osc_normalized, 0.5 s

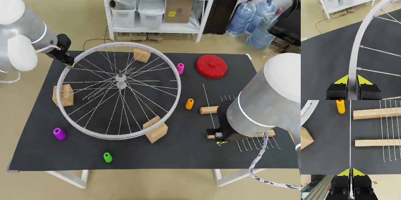R 368 -248 156, 8 -2 -100, 1 -100 3, 4. L 797 388 84, 32 -13 -94, -39 -92 0, 14. Camera 150 15 722, 56 -4 -83, -1 -100 4

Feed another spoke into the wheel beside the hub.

[-0.074, 0.413, 0.064, -0.028, 0.017, -0.021, 1.00, 0.000, 0.000, 0.000, 0.000, 0.000, 0.000, 1.00]
